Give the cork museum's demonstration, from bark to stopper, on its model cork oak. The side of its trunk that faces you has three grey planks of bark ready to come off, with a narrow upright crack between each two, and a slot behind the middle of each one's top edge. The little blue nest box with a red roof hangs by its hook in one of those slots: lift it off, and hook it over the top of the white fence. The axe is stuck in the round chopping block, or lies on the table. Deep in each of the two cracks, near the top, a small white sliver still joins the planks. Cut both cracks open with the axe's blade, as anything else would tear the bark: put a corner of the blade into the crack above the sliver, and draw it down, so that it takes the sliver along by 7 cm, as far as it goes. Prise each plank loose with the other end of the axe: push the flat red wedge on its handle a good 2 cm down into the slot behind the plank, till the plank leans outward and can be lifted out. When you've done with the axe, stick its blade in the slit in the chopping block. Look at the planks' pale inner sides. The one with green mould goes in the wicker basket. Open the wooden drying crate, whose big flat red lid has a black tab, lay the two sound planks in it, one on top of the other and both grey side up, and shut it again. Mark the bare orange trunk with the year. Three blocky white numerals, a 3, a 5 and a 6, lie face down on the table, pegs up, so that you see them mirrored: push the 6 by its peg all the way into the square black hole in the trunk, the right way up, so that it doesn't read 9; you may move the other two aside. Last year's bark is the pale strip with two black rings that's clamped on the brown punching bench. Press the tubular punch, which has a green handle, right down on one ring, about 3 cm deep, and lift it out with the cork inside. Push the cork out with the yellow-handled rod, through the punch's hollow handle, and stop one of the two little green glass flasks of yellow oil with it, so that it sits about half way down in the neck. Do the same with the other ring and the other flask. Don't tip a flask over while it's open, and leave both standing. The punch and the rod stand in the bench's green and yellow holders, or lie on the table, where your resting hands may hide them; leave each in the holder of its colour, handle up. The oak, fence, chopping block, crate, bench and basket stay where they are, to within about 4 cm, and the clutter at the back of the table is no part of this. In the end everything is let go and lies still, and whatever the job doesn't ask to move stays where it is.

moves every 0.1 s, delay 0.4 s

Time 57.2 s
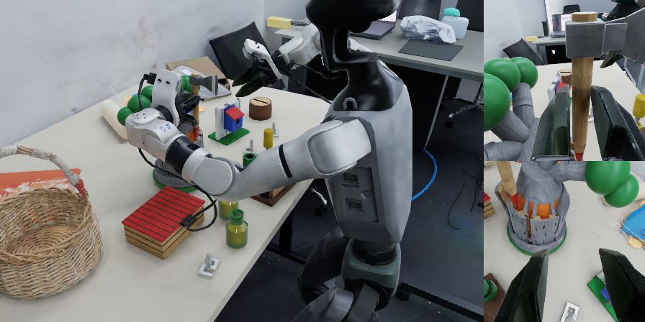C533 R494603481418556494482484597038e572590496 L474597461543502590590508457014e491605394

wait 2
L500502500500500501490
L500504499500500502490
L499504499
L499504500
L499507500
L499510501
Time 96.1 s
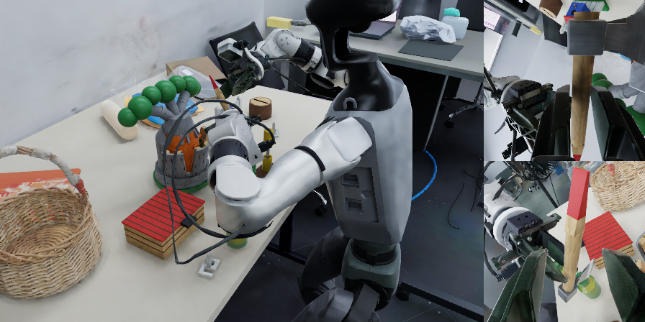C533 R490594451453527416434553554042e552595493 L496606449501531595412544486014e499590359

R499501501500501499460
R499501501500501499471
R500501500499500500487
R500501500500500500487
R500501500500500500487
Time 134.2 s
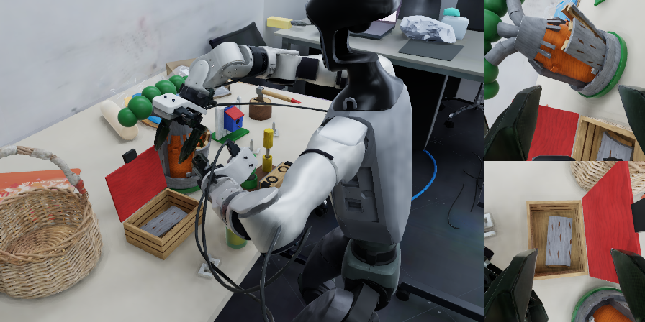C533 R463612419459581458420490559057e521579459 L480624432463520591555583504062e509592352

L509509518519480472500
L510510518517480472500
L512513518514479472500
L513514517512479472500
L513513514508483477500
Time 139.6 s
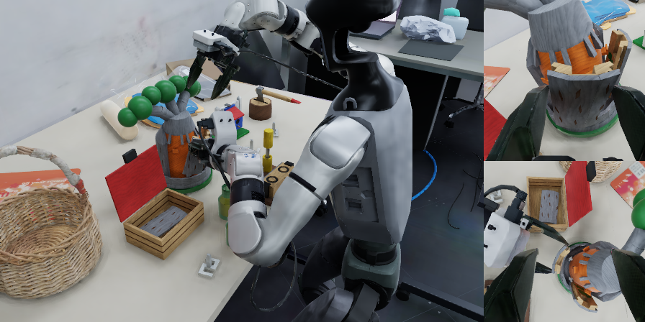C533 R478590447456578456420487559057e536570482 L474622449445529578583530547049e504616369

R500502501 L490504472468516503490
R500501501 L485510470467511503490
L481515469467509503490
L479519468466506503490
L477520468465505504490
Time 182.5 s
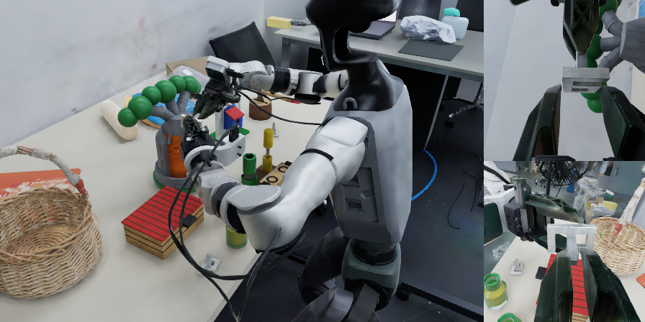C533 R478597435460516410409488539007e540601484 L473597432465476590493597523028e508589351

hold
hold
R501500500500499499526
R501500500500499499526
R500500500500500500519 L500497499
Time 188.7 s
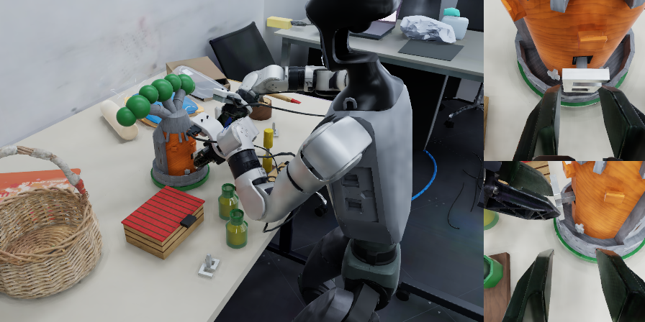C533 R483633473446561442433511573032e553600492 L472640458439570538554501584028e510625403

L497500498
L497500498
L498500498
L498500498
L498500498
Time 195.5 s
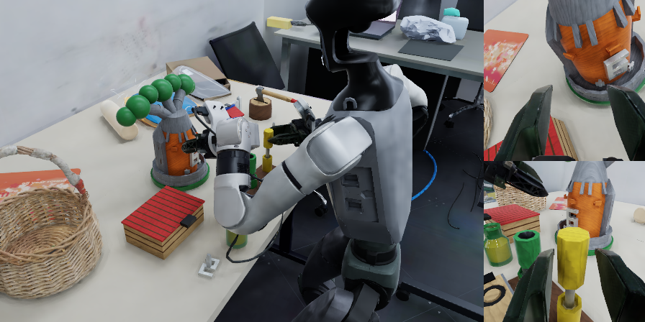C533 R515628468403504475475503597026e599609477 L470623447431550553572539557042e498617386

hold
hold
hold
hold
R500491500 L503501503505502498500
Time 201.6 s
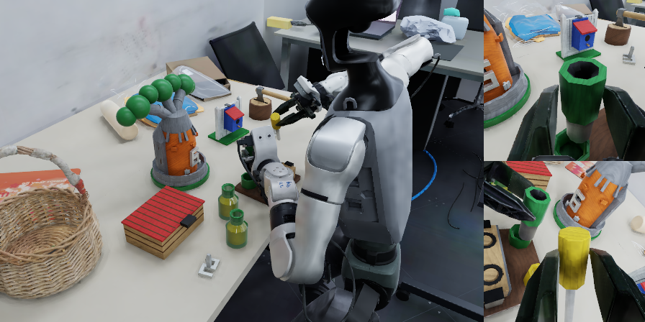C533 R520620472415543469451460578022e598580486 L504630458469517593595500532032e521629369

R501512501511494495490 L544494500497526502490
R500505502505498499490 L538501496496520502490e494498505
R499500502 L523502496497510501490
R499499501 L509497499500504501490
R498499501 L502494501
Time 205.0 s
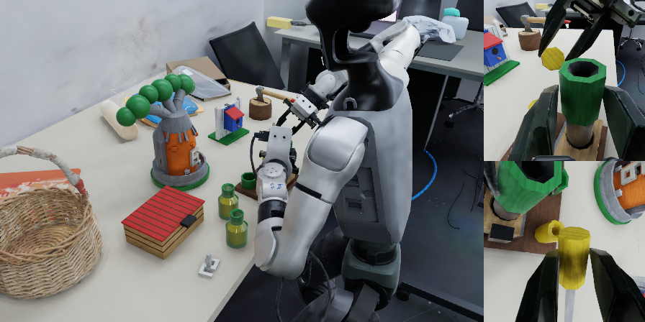C533 R522631471434570474427447543022e590575489 L524631461520514597598503479032e515627370

L499506496500499498490
L499506496
L499508498
L499510499
L499512499
L500513498
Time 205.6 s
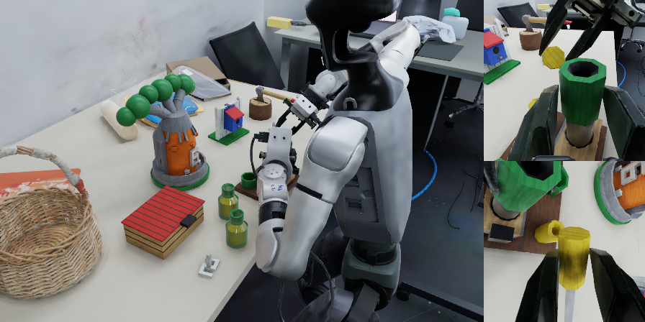C533 R522631471434570474427447543022e590575489 L524631461519513597598502480032e516627370

L500515498
L500516498
L500516499497499500490
L500515499
L500515498
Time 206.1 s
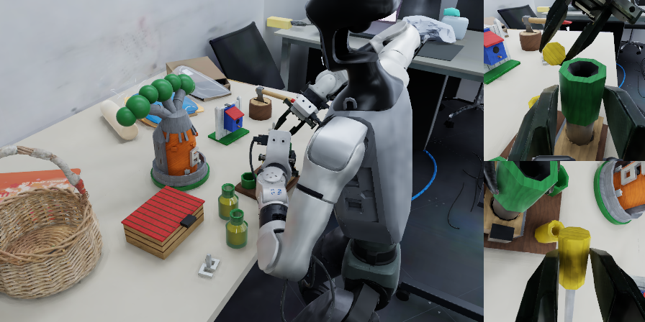C533 R522631471434570474427447543022e590575489 L524632461520512597598502480032e517627369

L500515498
L500516498
L500516498497500500490
L500515499496499500490
L500500500500500500490
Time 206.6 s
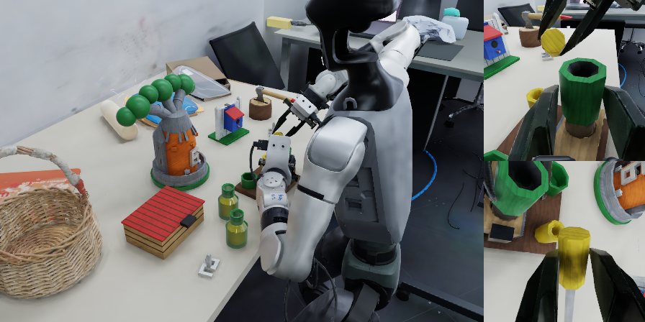C533 R522631471434570474427447543022e590575489 L524635461519511597598502480032e518628369

hold
hold
hold
hold
hold
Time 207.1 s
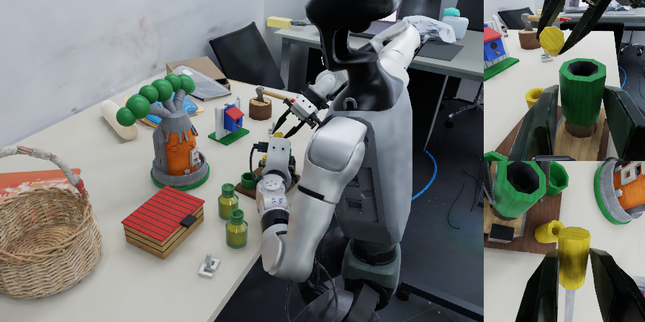C533 R522631471434570474427447543022e590575489 L524636461520510598598503480032e518628370

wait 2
L500504499499499499490
L500506498498498498490
L500508498498498498490
L500511498
L500513498
L500515499497500499490
L501514499496500500490
L501513499496500500490
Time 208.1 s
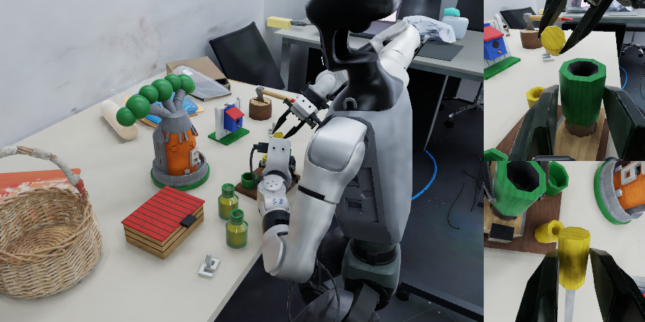C533 R522631471434570474427447543022e590575489 L524636461519509598598502481032e519628369

L501509499497500500490
L501510499497500500490
L501510499496500500490
L501509499496499500490
L501509499496499499490
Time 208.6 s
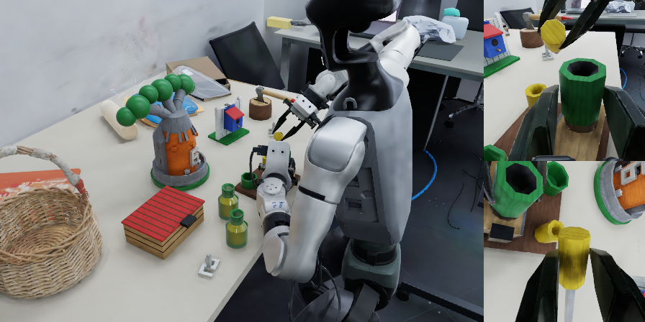C533 R522631471434570474427447543022e590575489 L524637461519508598598501481032e519628369

L501508499497500500490
L501508498497500500490
L501508498497500500490
L501509498
L500511498497500499490
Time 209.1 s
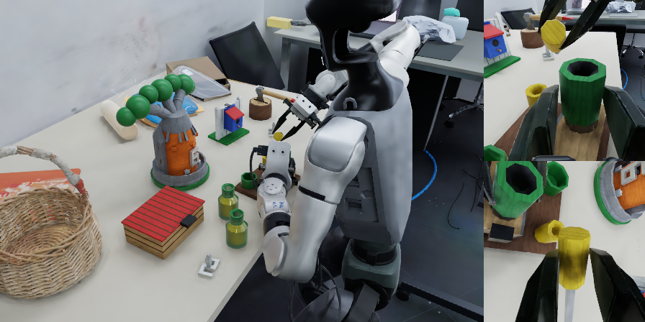C533 R522631471434570474427447543022e590575489 L524637461518508598598502481032e519628369

L500512498497500499490
L500513499496500499490
L501513499496500499490
L501512499496500500490
L501512498495500500490
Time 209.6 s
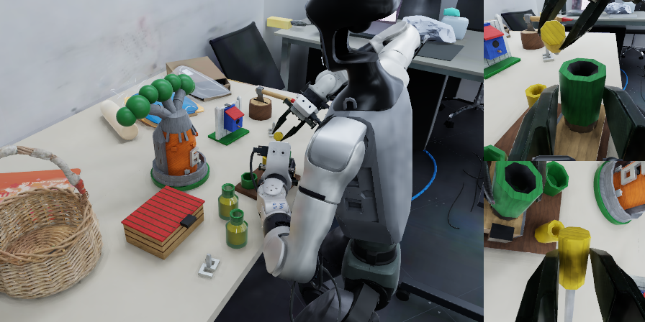C533 R522631471434570474427447543022e590575489 L524637461519507598598502481032e520629369

L501512498495500500490
L500513498495500500490
L500513498495500499490
L500512498495500500490
L501512498495500500490
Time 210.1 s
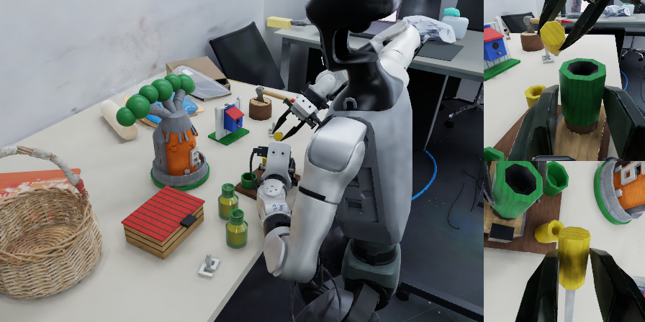C533 R522631471434570474427447543022e590575489 L524637461519506598598502481032e520629370

L501503498496500500490
L500494498496500500490
L500484498498500500490
L500475499
L500467501504500499490
L501461502507501499490
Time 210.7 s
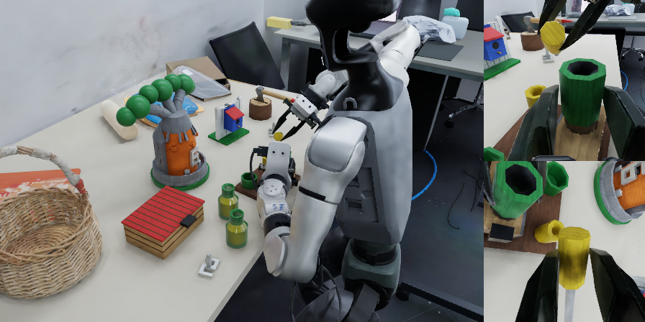C533 R522631471434570474427447543022e590575489 L524637461519507598598502481032e520629370

L492469496506501499490
L484475490505501500490
R502492498494503503490 L470478480504503500490
R504484495487505506490 L461474475505505499490
R506476489477508511490 L453472469505507499490
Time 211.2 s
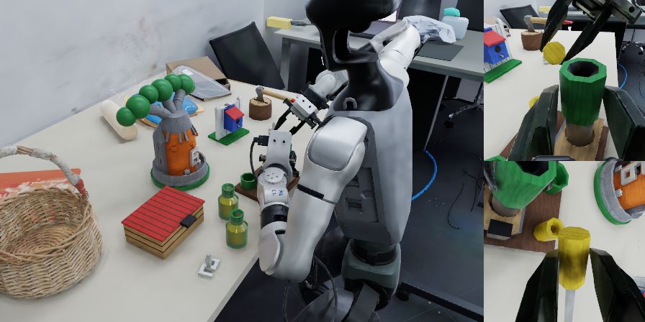C533 R522631471434570474427447543022e591575489 L523631460518511598598502481032e517626368

R509472481471509515490 L451471466505508499490
R504472476467508520490 L456471467506508499490e492482489
R498474470466505522490 L462473470506507499490e495487494
R481472461465496520490 L466478469505507499490
R469473456465490516490 L466482465502508500490
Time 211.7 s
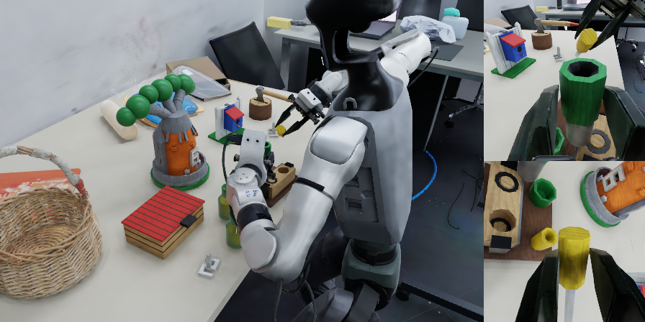C533 R523625471425559469436449558022e597579486 L509626449525513596597502475032e511618361

R462472452469483507490 L475490474503505500490
R462475451473479497490 L483499484504502501490
R464474450478476490490 L492499494505501501490
R465469450481474488490 L494497498504500502490
R469468452485475485490 L497495499502500502490
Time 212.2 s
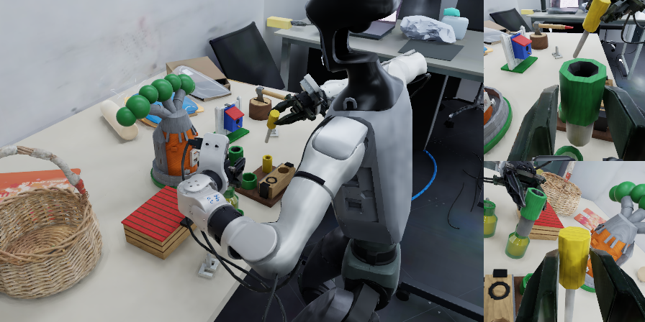C533 R515609457415511448448461576022e594591487 L495621435537512592593498463032e509611358

R470468456487477483490 L497495500502500502490
R478475465491482484490 L497494500502500502490
R482481473494486486490 L497495500502500502490
R491492487497493491490 L498495500
R496497495499497496490 L498495500
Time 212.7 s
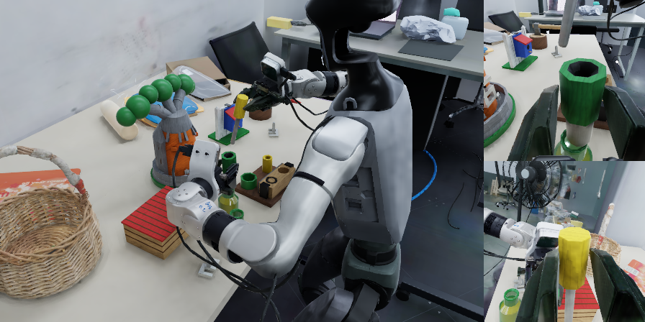C533 R498590436440496420421485560022e567604493 L493622432539510592592498461032e508612358

L498496500
L499497500
R501498499 L499498500
R502498499
R501497499
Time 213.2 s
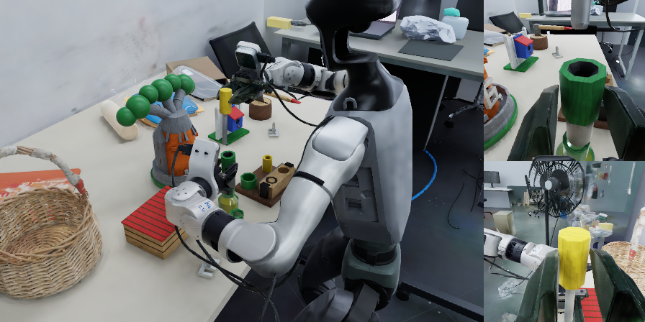C533 R492584428452497412412501548022e551601491 L492621432539510592592499461032e508612358

R501497499
R501498499
hold
hold
R501508500502500497490 L500501500499496501490
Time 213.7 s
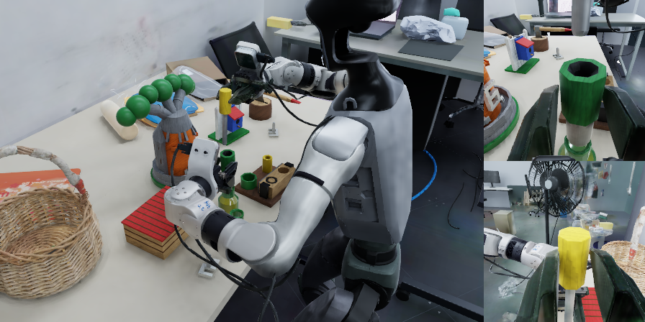C533 R492584428452498412412501548022e551601491 L492621432539509592592500461032e508611358

R502517500505500495490 L500503500498493502490
R502524500505500495490 L501503501497492502490
R501528500503500496490 L502502501498492503490
R500528500 L502502501498495502490
R499526500 L502502501
R499528500
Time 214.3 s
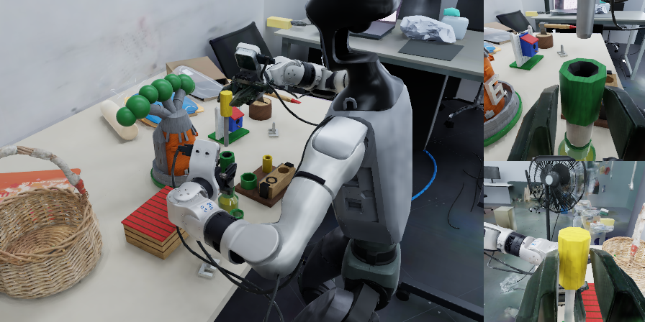C533 R492586428453501412412502547022e551601491 L492621432534511594594500466032e509611357

R499531500
R500525499
R500522500
R500518500
R500517500
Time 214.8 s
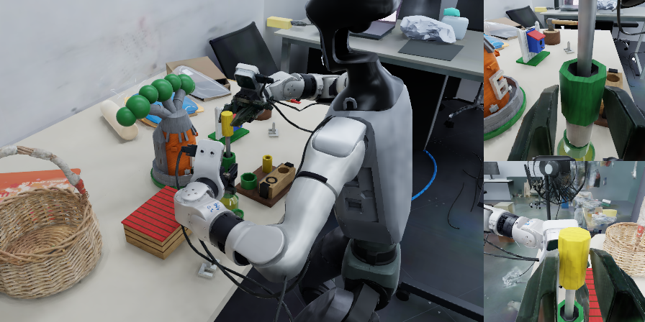C533 R492597428452503412412504548022e554606490 L492622432528513595596500471032e511610355

R501516499
R501516499
R500513499
R500506499
R501503499
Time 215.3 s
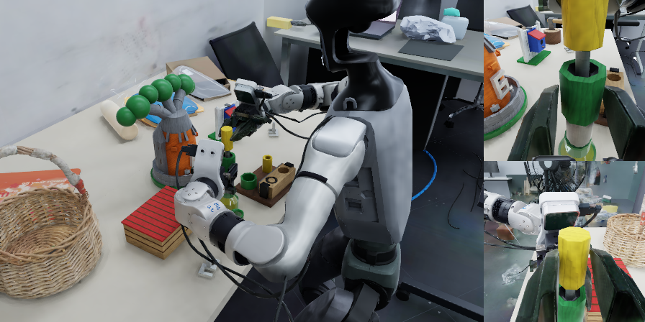C533 R492605428452503412412504548022e555609488 L492622432528514595596501472032e511610355

R501503499
R501503499
R501503499
R501502499
hold
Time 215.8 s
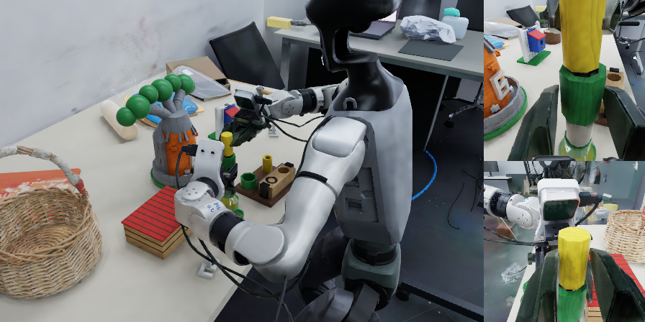C533 R492608428452504412412504548022e555611487 L492622432528514595596501472032e511610355

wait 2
R500489500
R500477500
R501460499 L500492500
R501449500 L500484499
R501444499 L500477499
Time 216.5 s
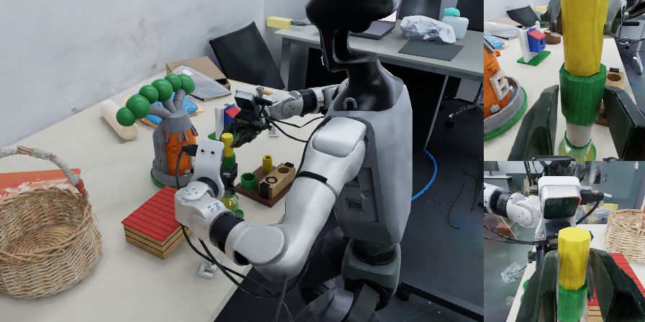C533 R492608428453504412412503548022e555610487 L492622432528514595596501472032e511609355

R501444500 L500475500
R501452501 L500483500
R501461502 L500491500
R500477502 L498496500
R498489503 L498498500
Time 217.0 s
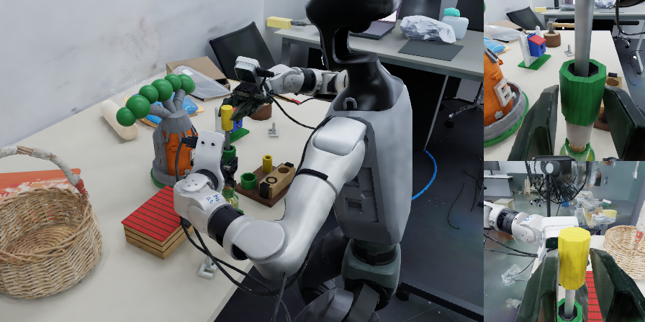C533 R492590427453505412412501547022e552602491 L492617432528514595596502471032e510607354

R497496503 L498499500
R498496503
R498496503
R498496503
R498497502
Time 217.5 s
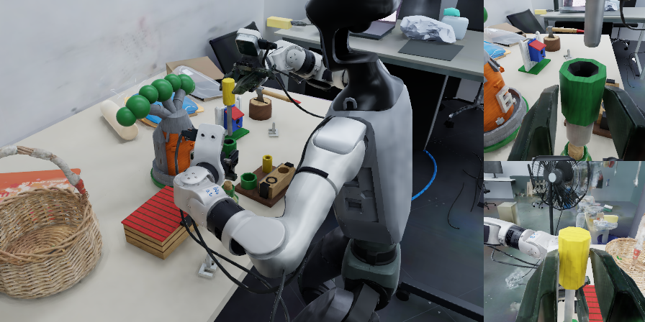C533 R493579427454505411411503546022e549595492 L492614432529514595596502471032e510605353

R499498501
hold
hold
hold
R501504508505501505490
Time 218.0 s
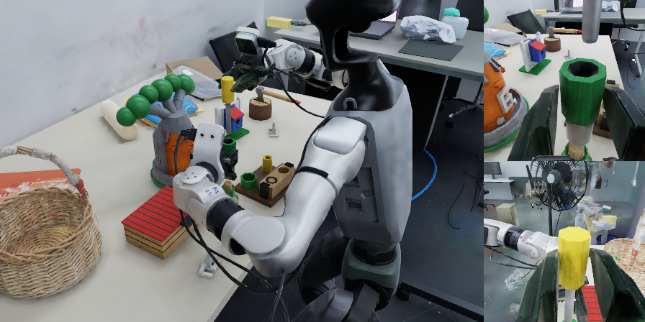C533 R493578427453504412412503547022e549594492 L492613432528513595596501471032e509605353

R502508516509503510490
R506528526517503514490
R511544529522501514490
R515556530527499513490
R518560528529497511490
R521563529532494509490
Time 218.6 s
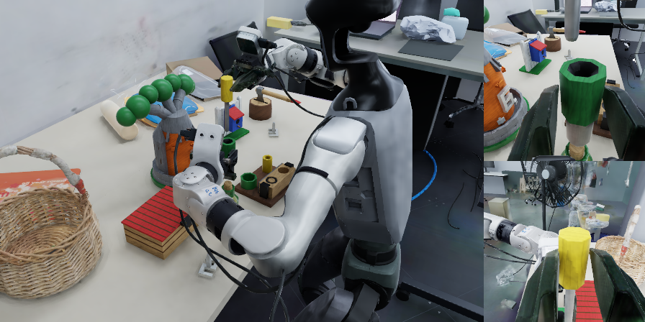C533 R493580432450507414413495550022e552594493 L492614432528513595596501471032e509605353

R523563531533493507490
R523561533533490504490 L506503509501497501490
R524559534533488502490 L512507518502494502490
R521548528527489500490 L529517530502490502490
R519539523522490498490 L539526537502487501490
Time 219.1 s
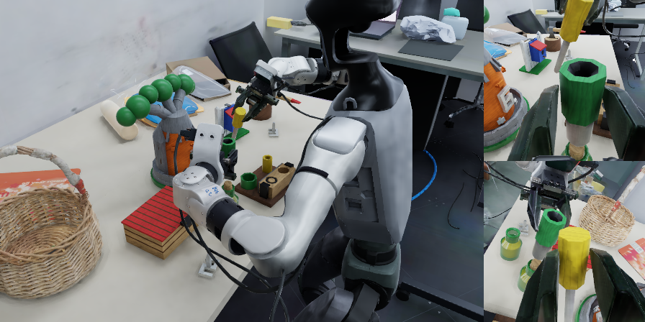C533 R499605446448532421416464541022e566597495 L492614432528514595596501471032e510605353

R512523512512494498490 L551528537501487500490
R508513505506497498490 L557527534500489500490
R505506501 L551524521498492500490
R504505500 L543520511496495500490
R504504499 L527512503497498500490
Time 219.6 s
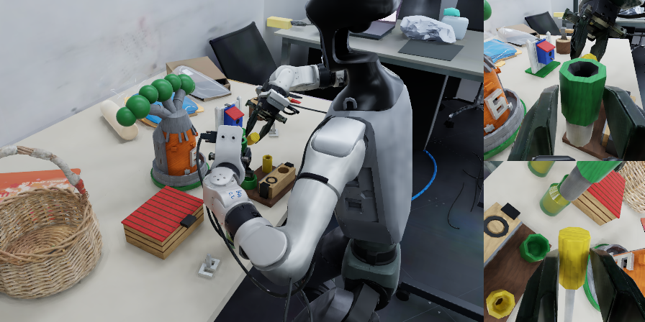C533 R507625458456560433414450512022e571597495 L499619442512510599599502487032e513611355

R504504499 L517503502
R503503499 L510499501
R502502499 L510497501
L509497501
L509497501
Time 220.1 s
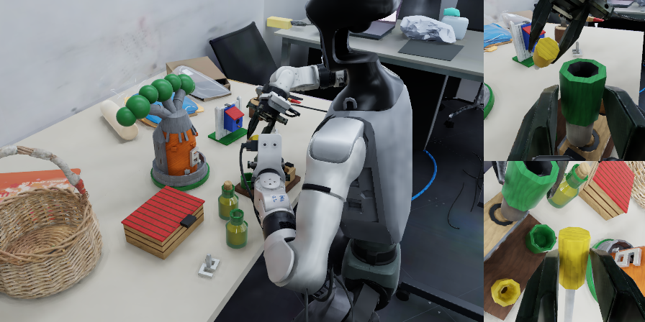C533 R508627459457563435414450509022e571597495 L514628449500515599600502500032e520620358

L507498501
L505498500
L503499500
hold
hold
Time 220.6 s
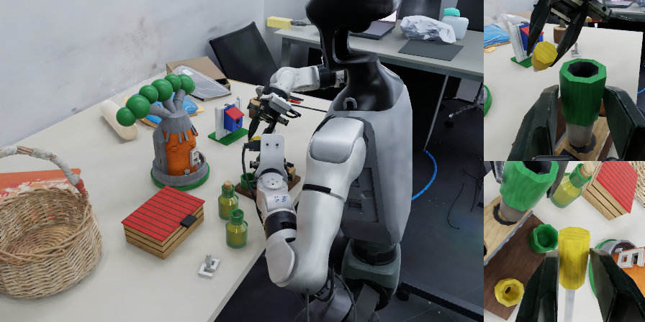C533 R508628459458563435413451509022e571597495 L515628450500514599600501499032e520621358

hold
L500502499
L500505497
L499505497
L498507498
L499508499
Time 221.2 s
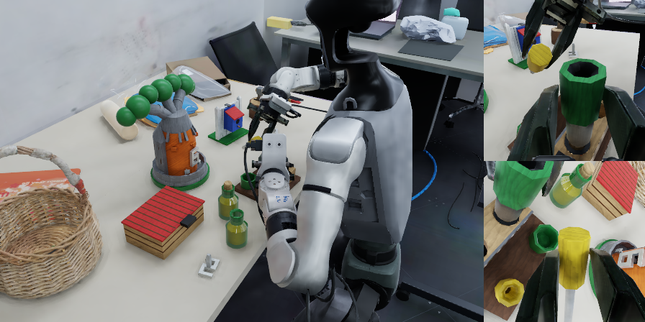C533 R508628459458563435413451508022e571597495 L516628450501513599600501499032e521621358

L499510499
L500509500
L500510500
L500512499
L500512498
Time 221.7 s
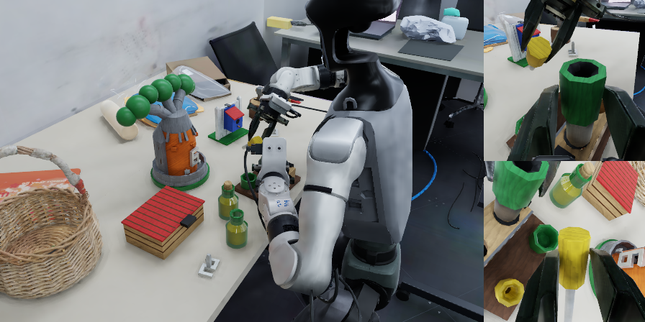C533 R508628459458563435413451508022e571597495 L516630449501513599600501499032e522621357

L500514498
L500517499496500500490
L499518499496500500490
L499521498495500499490
L500521497494500499490
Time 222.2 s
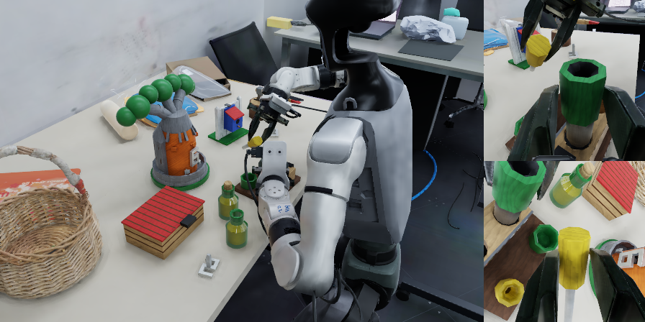C533 R508628459458563435413451508022e571597495 L516630449501509600600502499032e523622357

L500515498496500499490
L500516498496500499490
L500518498496499499490
L500516498496499500490
L500516498496500500490
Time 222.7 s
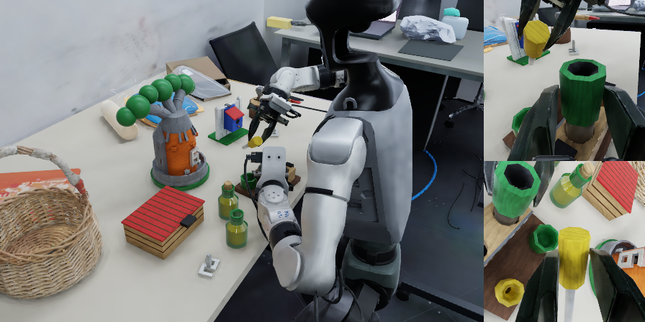C533 R508628459458563435413451508022e571597495 L516634449501510600600503499032e524623358

L500517498496500499490
L500517498496500499490
L500514498496500499490
L500513498495500499490
L500513498495500499490
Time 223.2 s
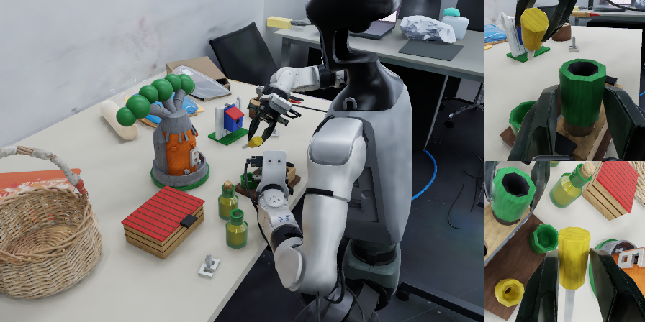C533 R508628459458563435413451508022e571597495 L516637449501510600600503499032e525624359

L500513498495500499490
L500513498495500499490
L500512498495500499490
L500512498495500499490
L500512498495500499490
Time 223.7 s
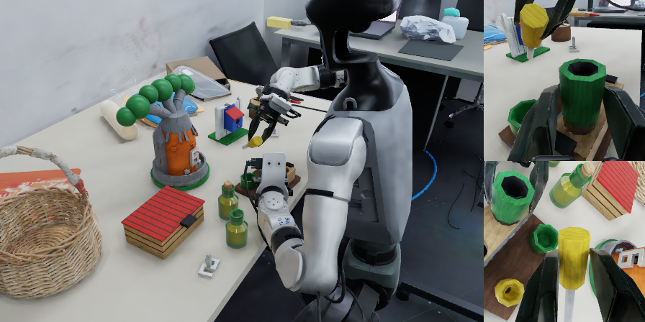C533 R508628459458563435413451508022e571597495 L516637450501508600600503499032e525624359

L500502498496500499490
L500493498497500500490
L500482499
L500474500501500499490
L500466501504500499490
L499465502505500500490
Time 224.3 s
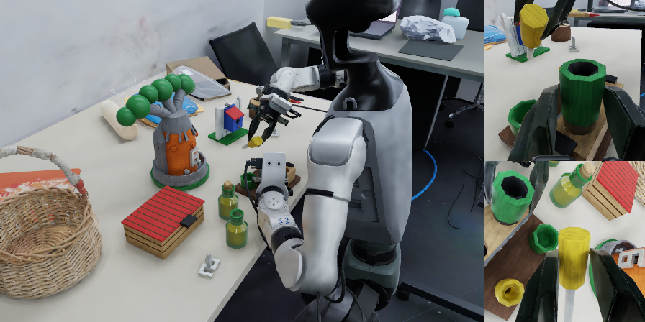C533 R508628459458563435413451508022e571597495 L516637449501509600600503499032e525624359

L491474494505499499490
L482484487506497498490
L470488470506494497490
L462485459507491498490
R497494491496499500490 L463480454506490499490
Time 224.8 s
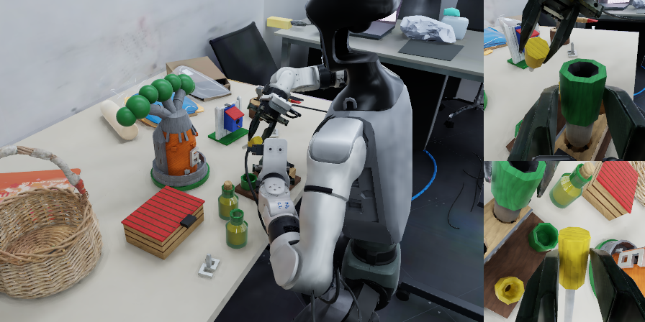C533 R508628459458563435413451508022e571597495 L516629449502511599600503498032e522620356

R494488482493499500490 L467473456507490501490
R489477466484498498490 L471472457505490502490
R487470454478498496490 L471472457504489504490e515464485
R487464447474497492490 L473474456502488505490e519465488
R489462445474495490490 L474476455500488506490
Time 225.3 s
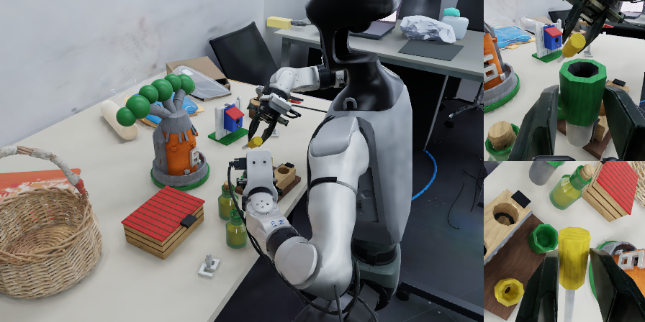C533 R508627458458562434413451509022e570597495 L506626433493509599600497507032e526609347

R490459445474493488490 L481488468499492505490
R491459446475491486490 L485497481500495506490
R493457449477489484490 L491501492501497504490
R492457451479488483490 L495501495
R493457454482487482490 L498500498
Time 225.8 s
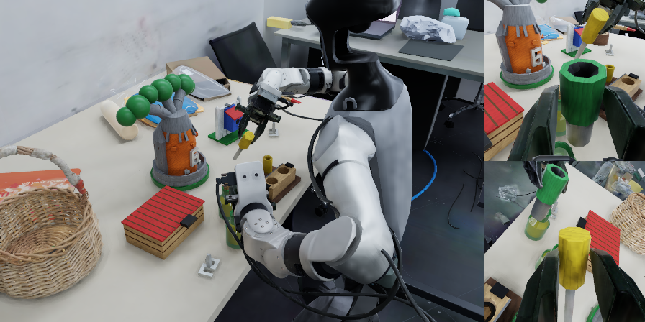C533 R502612437467540414409462517022e559601492 L498620413478511597597497523032e533593341

R494458456484486481490 L497498498
R496466467489489484490 L497498498
R497474475492491486490 L497498498
R497485488496496492490 L497498499
R498492494498498496490 L498498500
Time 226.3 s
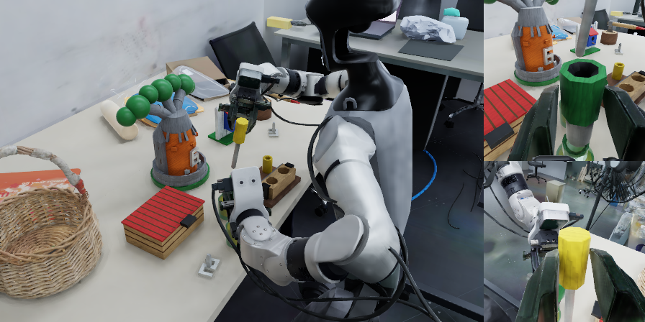C533 R500592414492514401401488506022e540602484 L496620410474510596597500526032e535592340

R499496499
R500496499
R501496498
R501496498
R500497499
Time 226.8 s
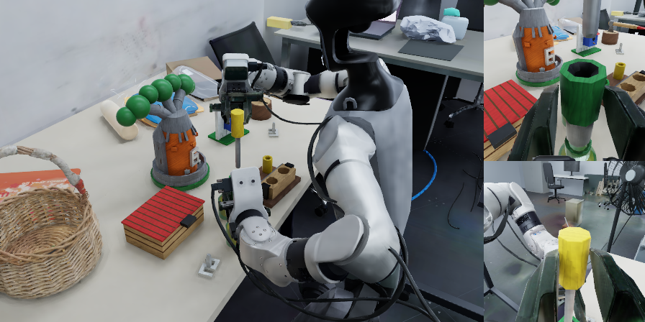C533 R498585406503506400400503498022e532599477 L495620409474510596597501526032e535592340

R500498499
hold
hold
hold
hold
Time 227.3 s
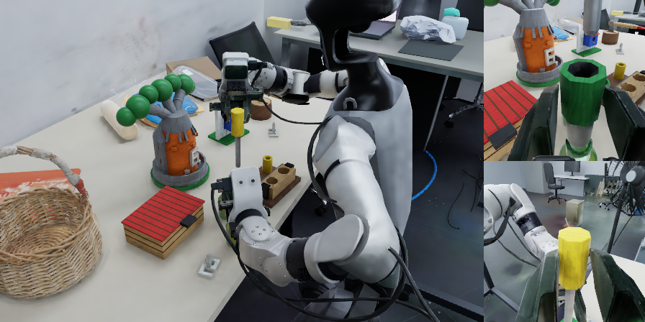C533 R498584406503506400400502497022e532599477 L495620410474510596597501526032e535592340

R500508500499500501490 L500503500498501499490
R499516500497501501490 L501506500497502499490
R499524499 L500505499497502499490
R500527499 L499504498
R500528499 L499503498
R500529500 L499503499
R501529499 L499501499
